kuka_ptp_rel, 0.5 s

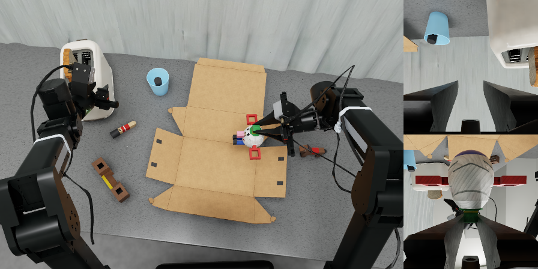R joints -2 119 88 -61 -69 -96, 389 -107 229, 0 94 -35, -100 0 1, 18. L joints 15 110 70 7 26 15, 528 322 219, 83 -21 -52, 25 97 -1, 35. Camera 60 52 956, 40 -2 -92, -2 -100 1

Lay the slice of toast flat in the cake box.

R: GRIP(0.0)
L: PTP_REL {A1 3.51, A2 8.10, A3 11.60, A4 -1.06, A5 -12.12, A6 -8.40}
L: GRIP(36.3)
